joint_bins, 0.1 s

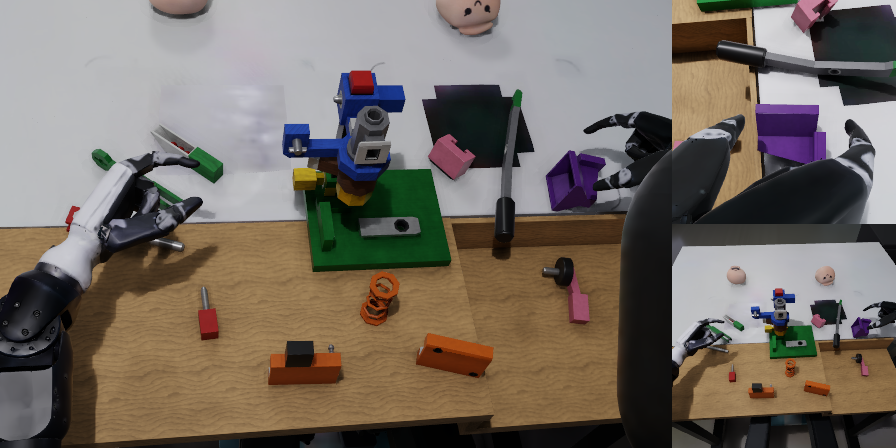R joints -60 -48 71 43 39 1 17, 584 -302 84, 5 65 -76, 100 -7 0, 79, tips -3 80 172, -6 175 182, -16 93 120, -33 96 122, -55 97 120. L joints -21 29 4 9 -23 3 -29, 488 216 161, 9 -100 3, 98 9 16, 36, tips 0 109 159, -1 167 168, 8 104 106, 27 105 107, 46 109 110. Camera 3 195 849, 53 -16 -83, -9 -99 13

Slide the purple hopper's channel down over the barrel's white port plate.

129 131 128 131 127 126 126 250 128 128 128 128 128 128 128 128 128 128 128 128 128 128 128 128 128 128 128 128 128 128 117 128 128 128 128 128 128 128 128 128 128 128 128 128 128 128
